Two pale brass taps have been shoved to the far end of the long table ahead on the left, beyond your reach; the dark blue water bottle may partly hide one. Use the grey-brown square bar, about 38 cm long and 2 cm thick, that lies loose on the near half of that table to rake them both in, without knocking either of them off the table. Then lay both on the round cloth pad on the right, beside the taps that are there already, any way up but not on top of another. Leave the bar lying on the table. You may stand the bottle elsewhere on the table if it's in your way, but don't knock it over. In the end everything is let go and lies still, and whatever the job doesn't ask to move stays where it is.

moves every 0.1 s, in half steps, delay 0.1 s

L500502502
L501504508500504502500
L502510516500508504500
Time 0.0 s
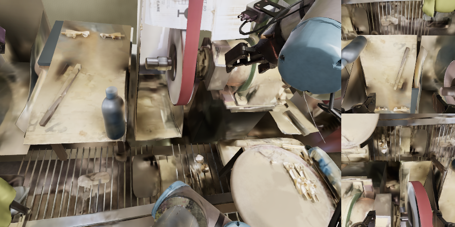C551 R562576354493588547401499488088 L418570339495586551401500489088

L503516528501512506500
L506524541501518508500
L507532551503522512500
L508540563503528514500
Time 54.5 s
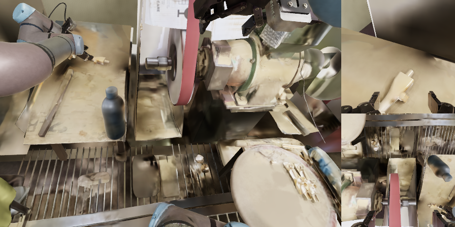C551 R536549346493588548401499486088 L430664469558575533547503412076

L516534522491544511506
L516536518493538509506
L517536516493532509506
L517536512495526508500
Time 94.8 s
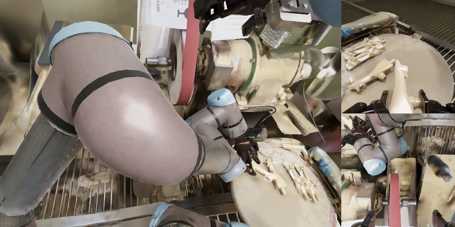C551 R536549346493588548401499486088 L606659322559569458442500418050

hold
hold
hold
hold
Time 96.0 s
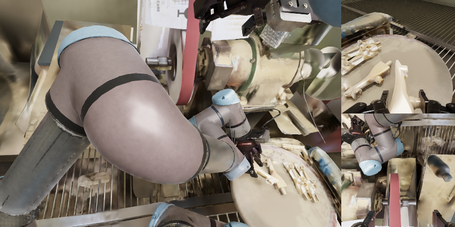C551 R536549346493588548401499486088 L608660320555568453435500424050

L525524468500538500490
L525524468500538500490
L523526468500536500490
L523528470500534500490
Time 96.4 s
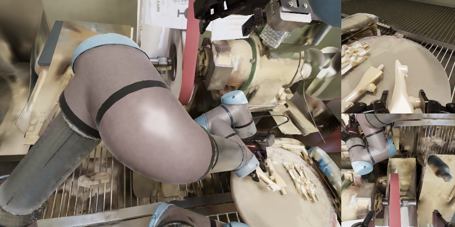C551 R536549346493588548401499486088 L611663316548568445424500435050

L521532472500530500490
L519534474500526500490
L514538477500520500490
L512540479500516500490
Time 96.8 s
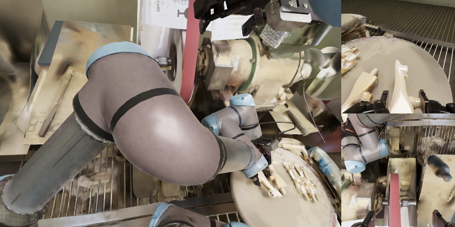C551 R536549346493588548401499486088 L614667313540568439416501445050

L510540483500510502490
L508540485500508502490
L505536488
L503534492
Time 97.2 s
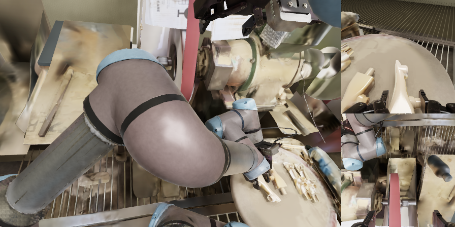C551 R536549346493588548401499486088 L615671311537568437414500450050

L500526496500502500520
L500518496500500500520
L500510498500500500520
L500506498500500500520
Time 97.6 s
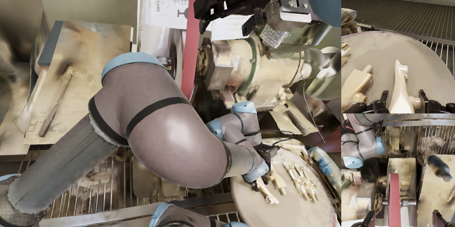C551 R536549346493588548401499486088 L615674311536568437413500450050

L498504498500500500520
L498506498500500500506
L498504498
L498504498
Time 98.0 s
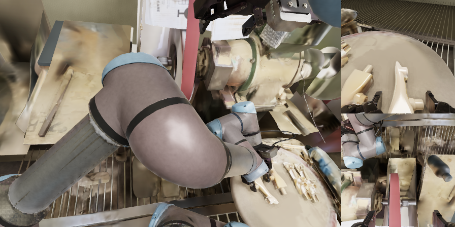C551 R536549346493588548401499486088 L615674311537568437413501450070

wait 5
L500488500
L500478500
L500468500
L500458500
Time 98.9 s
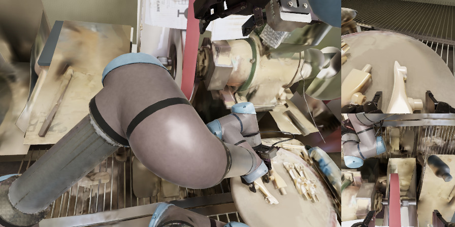C551 R536549346493588548401499486088 L615675311537568437413500450070

L502454500
L502454500
L502452500
L502450502
